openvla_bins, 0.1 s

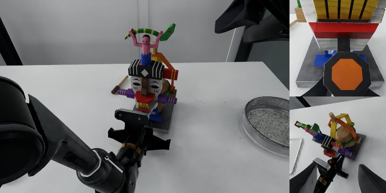R 142 -103 302, -42 11 90, 90 18 40, 50. L 2 83 577, 26 -37 89, 97 15 -21, 17. Camera 470, -1 -76 -65

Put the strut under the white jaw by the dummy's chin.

128 128 128 128 128 128 128 128 128 128 128 128 128 84
